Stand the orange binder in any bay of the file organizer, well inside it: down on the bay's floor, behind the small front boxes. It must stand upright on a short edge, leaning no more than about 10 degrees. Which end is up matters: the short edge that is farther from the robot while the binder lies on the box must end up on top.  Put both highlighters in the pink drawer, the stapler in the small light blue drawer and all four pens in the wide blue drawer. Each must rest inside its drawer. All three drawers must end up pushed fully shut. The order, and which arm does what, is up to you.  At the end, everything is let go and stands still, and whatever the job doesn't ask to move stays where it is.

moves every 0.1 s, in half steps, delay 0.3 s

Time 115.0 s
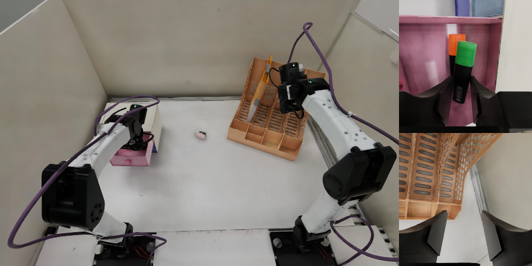C552 R594636389551562559585453476054 L429667368454581535504462592029

L480478495504496506490
L482478495504496506490
L482478495504496504490
L486482497504496504490
L490490497
L496496498
hold
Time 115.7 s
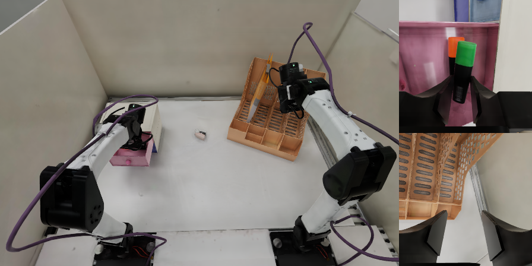C552 R594636389551562559585453476054 L428665368453580536503460592029

hold
hold
hold
hold
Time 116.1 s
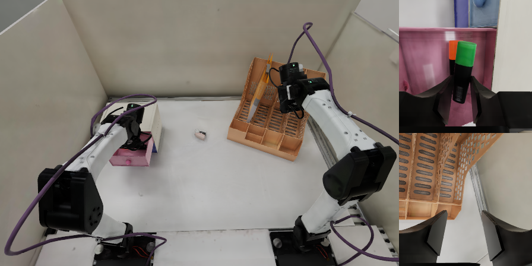C552 R594636389551562559585453476054 L427664367451580536503460592029

L502498502500500500514
L502498502500500500510
L502500494496500500509
L499502488492500501500
L498484476486500501500
L498464466482500501500
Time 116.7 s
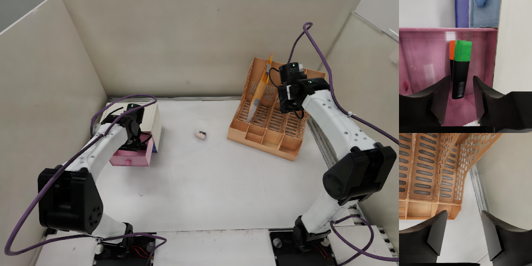C552 R594636389551562559585453476054 L427665367451580536503460592039

L506424476484510499500
L515398483482520499500
L520392475486556497500
L527404460488588497500
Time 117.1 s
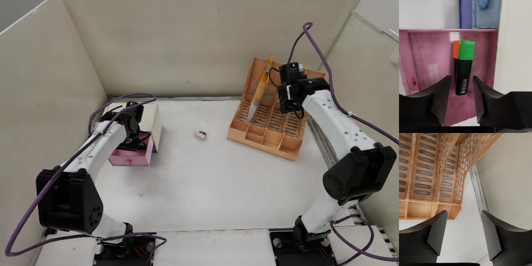C552 R594636389551562559585453476054 L426662365451581533503464593038

L523446430488610505500
L521456418499622510500
L521482418507622522500
L523502430514620529500
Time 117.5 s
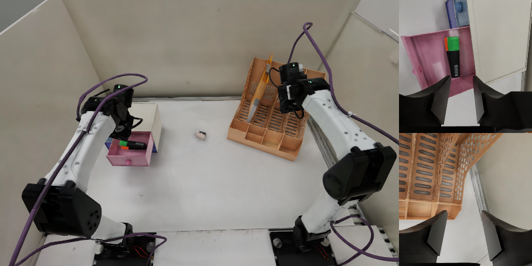C552 R594636389551562559585453476054 L427642363458581541522465591038

L527522448521614539500
L526528464527610544500
L525536478536604552500
L521538489540600557500
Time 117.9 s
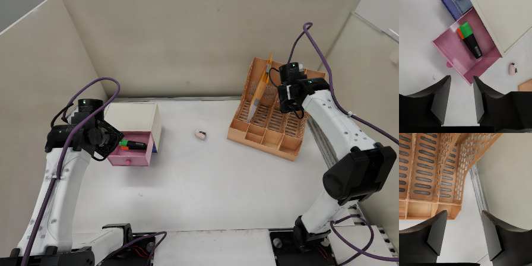C552 R594636389551562559585453476054 L426638346475577559565468569038

L520546501544590563500
L517548511547582567500
L512546531544564557500
L507542548539548547500
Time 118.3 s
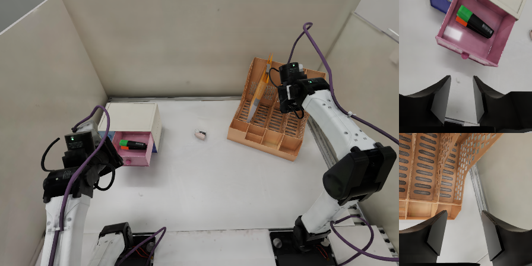C552 R594636389551562559585453476054 L427646336487566574593481533038

L507520572530530524500
L508500584520514507500
L514482589516512499500
L518486587512510497500
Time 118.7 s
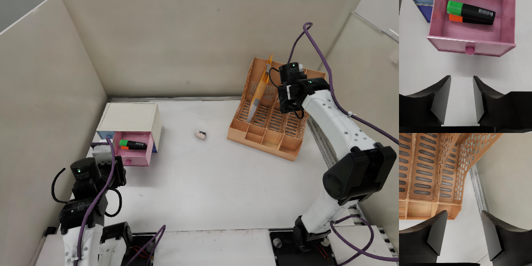C552 R594636389551562559585453476054 L428659334492553584600503508038

L516480583514510497500
L514470581518508497500
L514464583520506497500
L516460587520506497500
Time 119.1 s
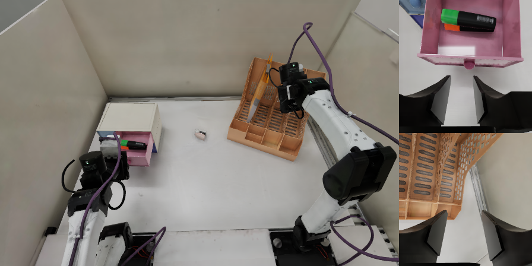C552 R594636389551562559585453476054 L428663343494554584600506503038

L516458587520506497500
L514458587520506497500
L512460587520506497500
L512464585518506497500
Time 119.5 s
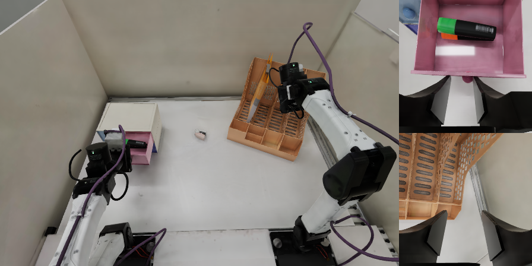C552 R594636389551562559585453476054 L429664351495555583600506503038

L514466585518506497500
L514466585516506497500
L514468583516504497500
L514468583516504497500
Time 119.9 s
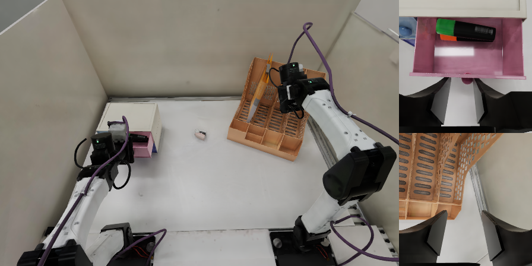C552 R594636389551562559585453476054 L429664360496556583600505502038

L513470579516504497500
L513472575516506495500
L515472571514506495500
L515474567514506495500
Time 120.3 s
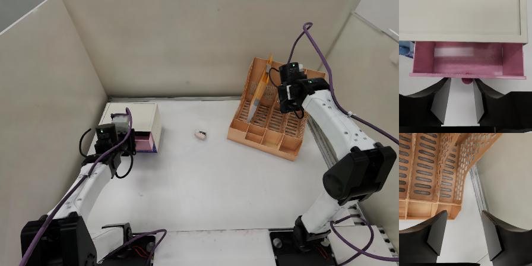C552 R594636389551562559585453476054 L429664368496557582600505502038

L518476555514506497500
L515476541514506497500
L514476531514506497500
L516476529514506497500
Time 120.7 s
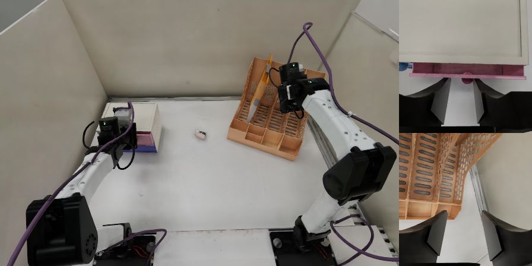C552 R594636389551562559585453476054 L429664375496557582600505501038

L516476529514506497500
L516476529514506497500
L514478527512506497500
L513478521512504497500
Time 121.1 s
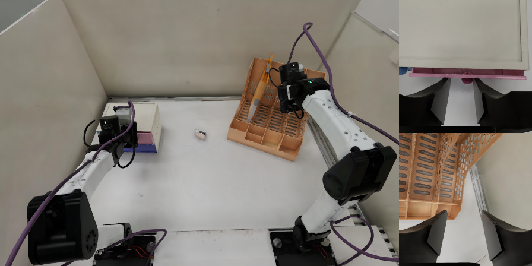C552 R594636389551562559585453476054 L429664376496557582600505501038

L509482515510504497500
L509488507506502496500
L504494504
L504496502
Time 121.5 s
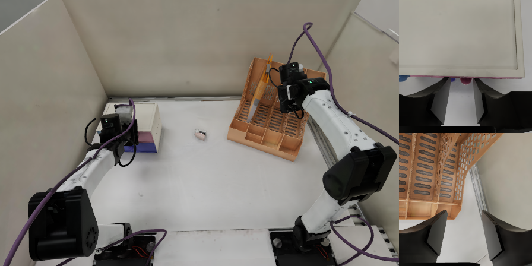C552 R594636389551562559585453476054 L430663379497554584600505501038

L504496502
hold
hold
hold
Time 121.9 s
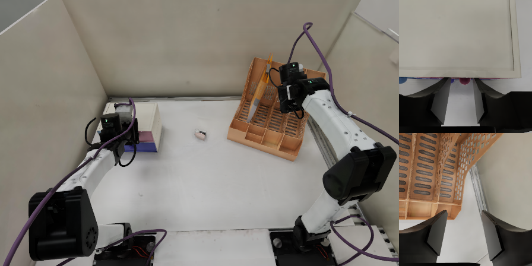C552 R594636389551562559585453476054 L430662379498553585600503500038

hold
L508500473500506500500
L516502445498512498500
L502498412510518495500
L486504383518522495500
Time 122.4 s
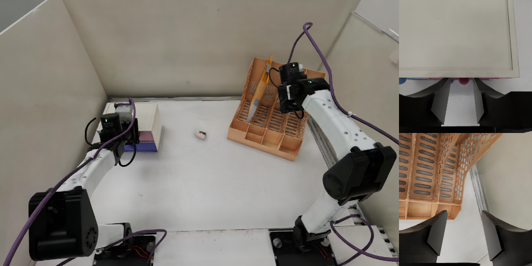C552 R594636389551562559585453476054 L431661379499552585600503500038

L449518393522516499500
L425520423526510502500
L423516465529508508500
L427514489529506514500
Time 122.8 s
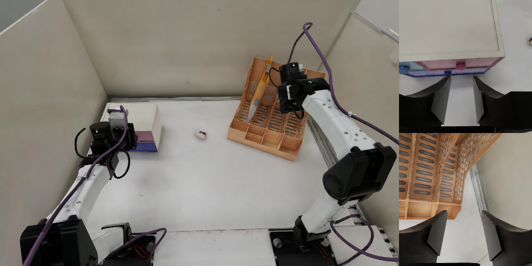C552 R594636389551562559585453476054 L430656369505542591600500494038

L419526512527502516500
L399540525523498516500
L414566538505492508500
L443574542492488499500
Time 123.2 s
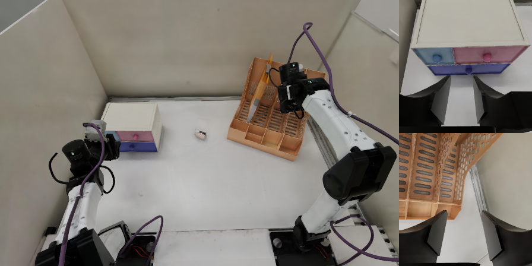C552 R594636389551562559585453476054 L415654363503526597600502497038

L483554545488494497500
L493524551492494499500
L495514548494496500500
L497520542492496499500
